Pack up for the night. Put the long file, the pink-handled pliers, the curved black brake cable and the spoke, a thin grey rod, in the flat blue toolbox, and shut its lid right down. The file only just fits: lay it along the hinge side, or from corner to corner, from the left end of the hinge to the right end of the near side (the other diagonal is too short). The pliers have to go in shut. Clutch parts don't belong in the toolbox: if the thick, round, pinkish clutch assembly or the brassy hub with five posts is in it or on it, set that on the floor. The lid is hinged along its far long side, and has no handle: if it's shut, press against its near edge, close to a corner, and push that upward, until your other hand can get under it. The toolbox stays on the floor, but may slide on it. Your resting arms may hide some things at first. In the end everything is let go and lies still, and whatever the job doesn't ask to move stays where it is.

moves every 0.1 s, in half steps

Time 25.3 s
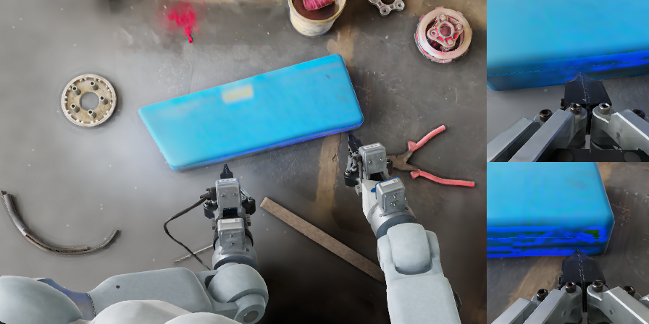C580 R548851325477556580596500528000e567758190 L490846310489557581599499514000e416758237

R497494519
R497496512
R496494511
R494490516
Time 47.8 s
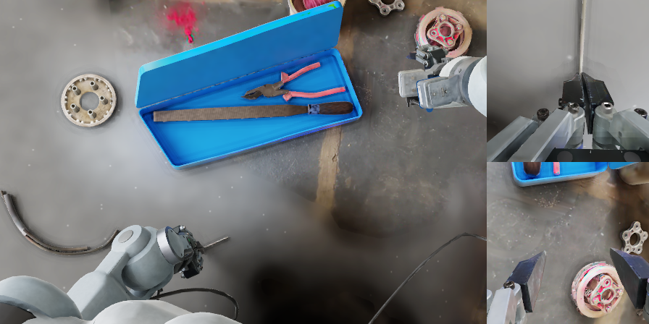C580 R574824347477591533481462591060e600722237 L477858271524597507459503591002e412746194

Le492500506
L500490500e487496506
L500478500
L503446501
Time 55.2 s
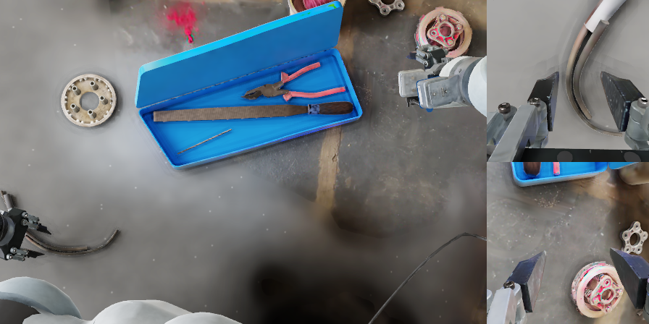C580 R574824347477591533481462591060e600722237 L404857274530595487529504596038e378728210

L498508496
L500508500
L500508500
L500500500
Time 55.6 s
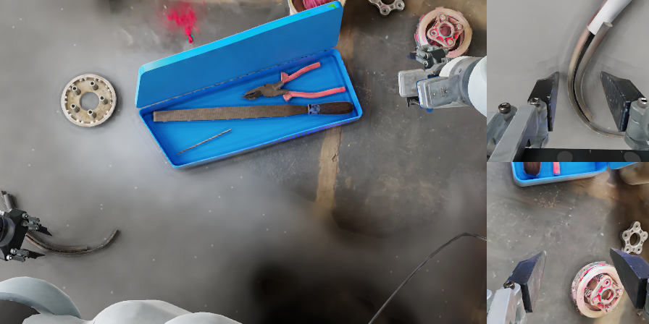C580 R574824347477591533481462591060e600722237 L403857274530594487529504595038e378728211

hold
L500498500
hold
L501500497500500500463
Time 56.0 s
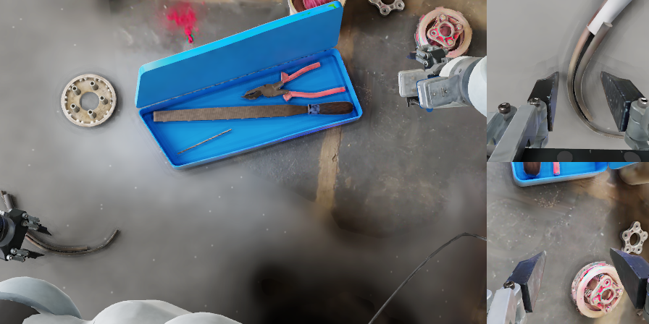C580 R574824347477591533481462591060e600722237 L403857274530595487529504596032e378728211

L500500500500500500462
L500500500500500500474
L500500500500500500492
L500488500500500500492
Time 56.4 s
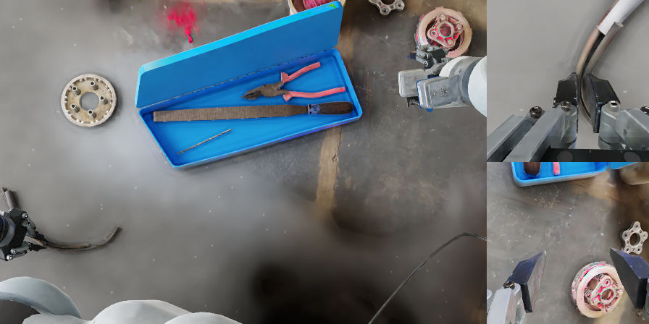C580 R574824347477591533481462591060e600722237 L404857273530595487529504596009e378727210

L500476500500500500492
L499448503
L498426505
L499450507
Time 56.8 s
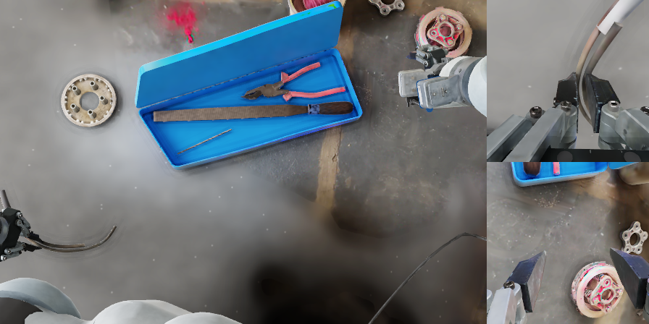C580 R574824347477591533481462591060e600722237 L403847273530595487529504596009e375722207

L501482506
hold
hold
hold
L531488519500494500492
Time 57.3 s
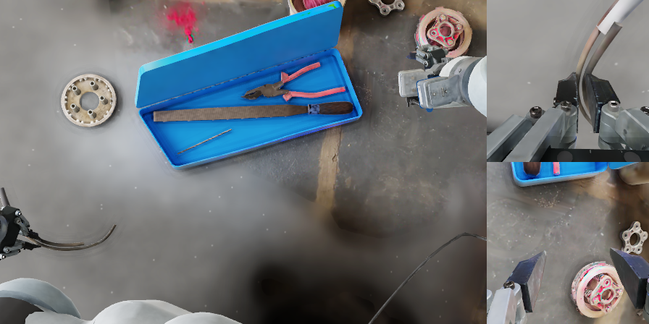C580 R574824347477591533481462591060e600722237 L404846274529595487528505596009e376722207

L563476537500488500492
L603468563503484497492
L623468574503480497492e551566506
L634476578503480497492e564580515
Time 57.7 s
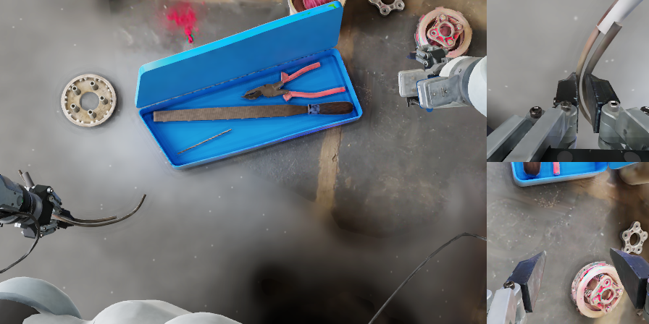C580 R574824347477591533481462591060e600722237 L422841285531595491514505599009e382731208

L638484582503478497492
L634490582504480498492
L634494578504480498492
L633494576501480497492
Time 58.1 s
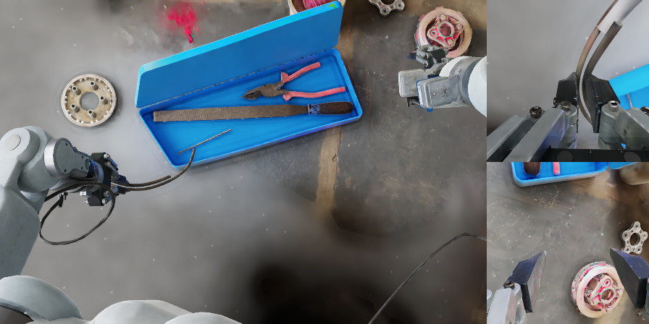C580 R574824347477591533481462591060e600722237 L448840300532595497498504600009e395745216

L635494575501480497492
L632496579501478497492
L632496574501478497492e577546568
L629498576502480499492e582540570
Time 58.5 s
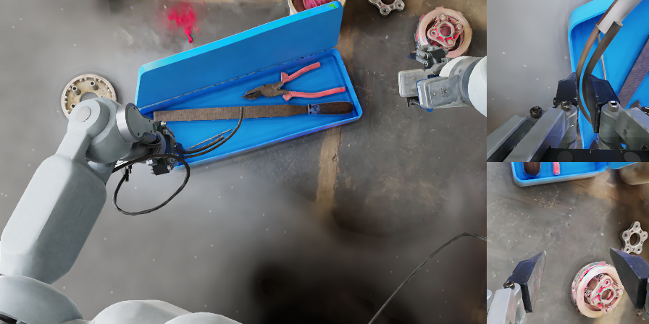C580 R574824347477591533481462591060e600722237 L473839315532595503481504598009e410755228

L626500575502480499492
L597522555499488498492
L560546535
L520560515
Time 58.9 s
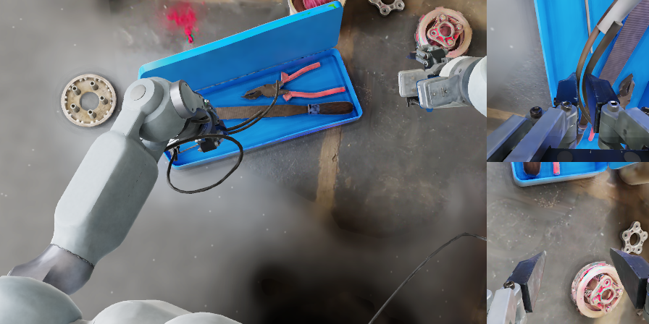C580 R574824347477591533481462591060e600722237 L490845325533594505474504596009e424760237

L507556501
L499544498
L502534499
L501516502500500500514
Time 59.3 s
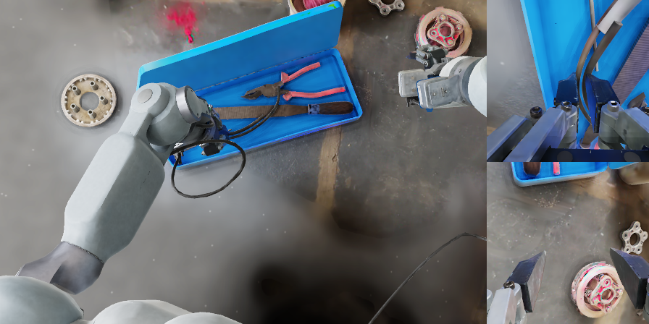C580 R574824347477591533481462591060e600722237 L491853325532595505474504597009e427761238

L501506502500500500512
L500500504502500499510
hold
hold
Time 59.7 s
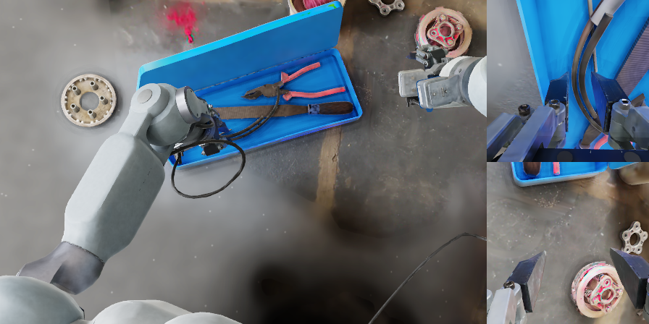C580 R574824347477591533481462591060e600722237 L491853325533594505474504597020e427761238

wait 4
L495468498
L487436495
L474396512503500503540
L468374521505498502540
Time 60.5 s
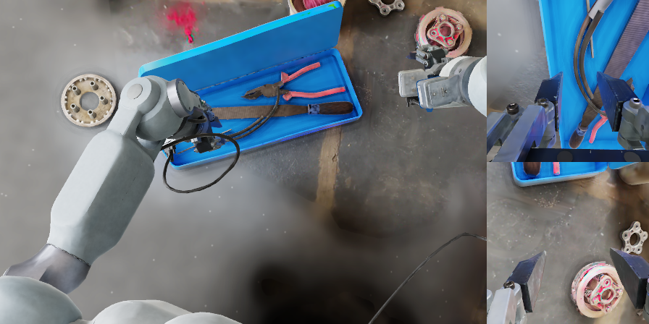C580 R574824347477591533481462591060e600722237 L487839325532595504473505596040e421759237

L467360530514498502532
L465360529520498504513
L456378548521498504500
L441396573521498504500e479490521
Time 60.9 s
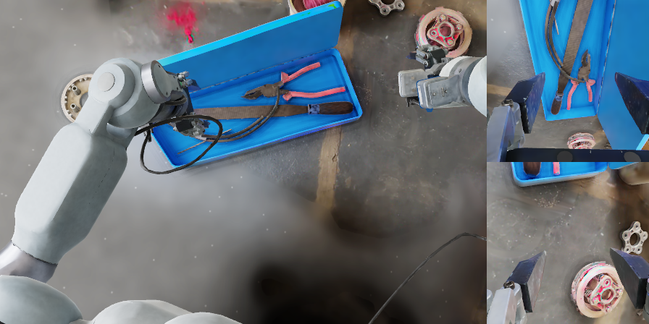C580 R574824347477591533481462591060e600722237 L478814333529594516472493596062e412756239

L426444599520496504500e499498527
L426480617520496504500
L434506596513494505500
L449508571508496503500
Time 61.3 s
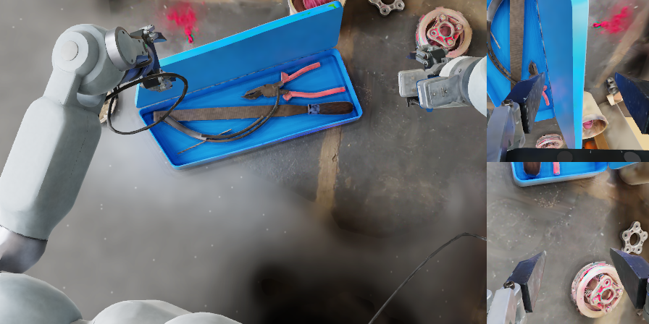C580 R574824347477591533481462591060e600722237 L465809352526592528470480593062e412756245

L476506535
L487502515
hold
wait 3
L502534495
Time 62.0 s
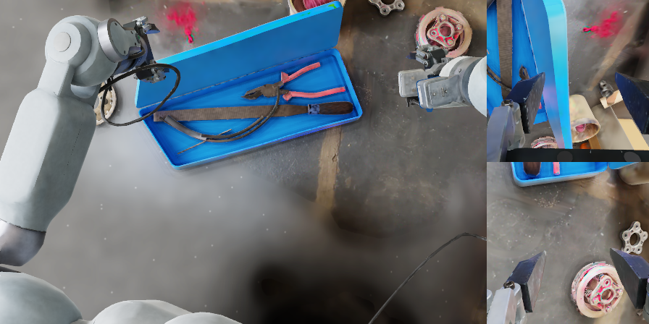C580 R574824347477591533481462591060e600722237 L463810356526592529470479593062e412756246

L504568489
L506588475
L505586476
L509546461506500504488e520510443
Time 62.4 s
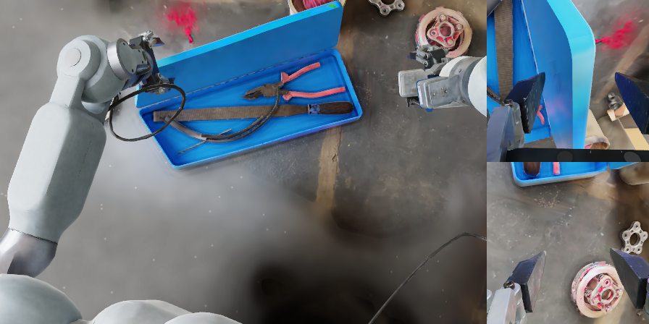C580 R574824347477591533481462591060e600722237 L463824353525592531470477593061e416757239

L514508443516500506488e511506414
L530494416527500507491
L536502396535500510500
L545538376535502510500
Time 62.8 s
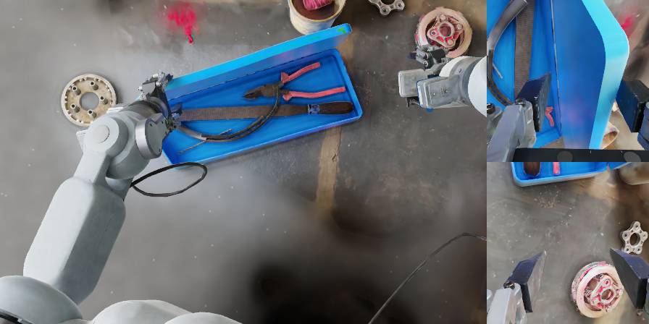C580 R574824347477591533481462591060e600722237 L468825339518584552471454584051e419756215

L540560383536502512500e497454361
L528570406529502511500e488462415
L520578423521504508500
L511562451513502505500
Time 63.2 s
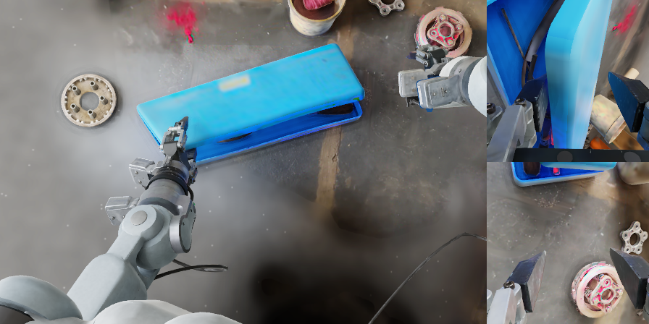C580 R574824347477591533481462591060e600722237 L473836324514571569476435572051e419750197

L508554459504500505500e487496501
L508524470e470496511
L513512461
L522486446
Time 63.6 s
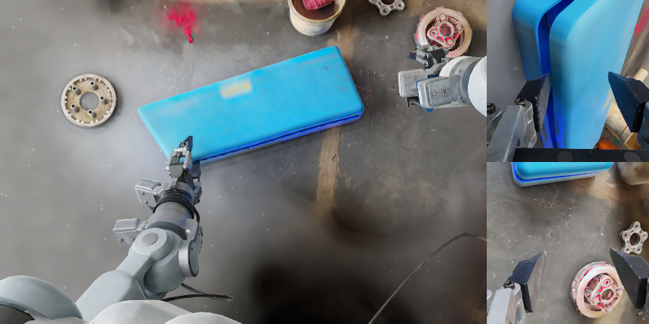C580 R574824347477591533481462591060e600722237 L474840317512570570477433571051e416748196

L523466435e470472472
L524454445e461474482
L518454457
L512470477
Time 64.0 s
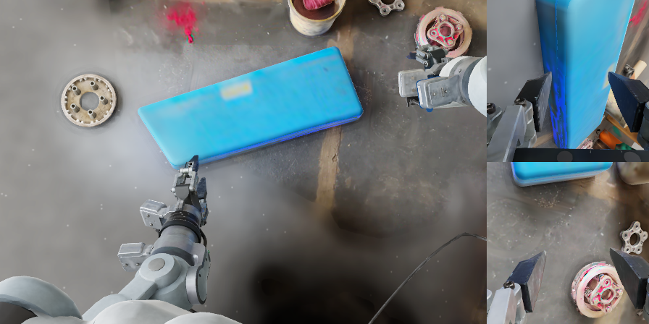C580 R574824347477591533481462591060e600722237 L478833307512570570477433571051e411744192

L507488490
L502496499
hold
hold
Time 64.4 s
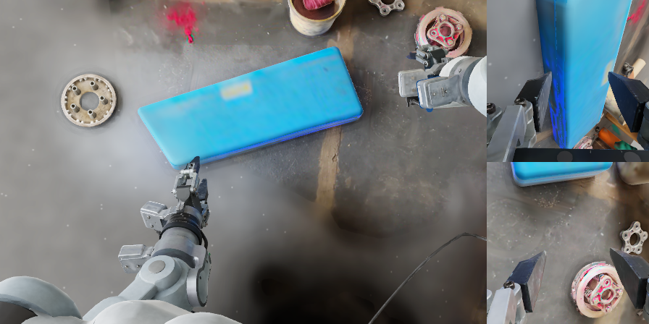C580 R574824347477591533481462591060e600722237 L478832307512570570476433571051e411743191

hold
hold
hold
hold
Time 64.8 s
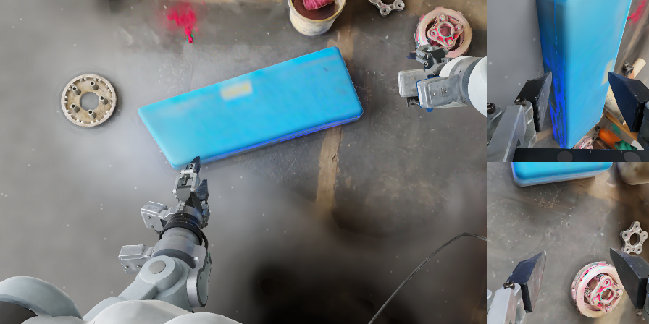C580 R574824347477591533481462591060e600722237 L478832307512570570477433571051e411743191

hold
hold
hold
hold
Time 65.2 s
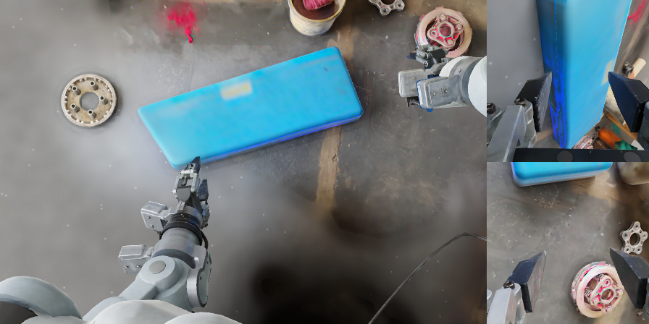C580 R574824347477591533481462591060e600722237 L478832307512570570477433571051e411743191

done
